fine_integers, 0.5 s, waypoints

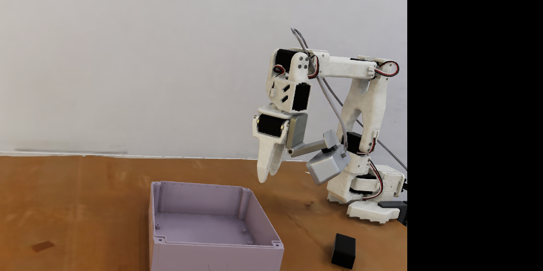R 191 43 85, -3 1 -100, -77 -64 1, 28. Camera 445 503 274, -30 -91 -28, -95 27 14
19120,4331,8487,-28404,13367,478,2776

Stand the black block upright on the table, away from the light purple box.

15787,8835,9433,-23943,20780,444,3452
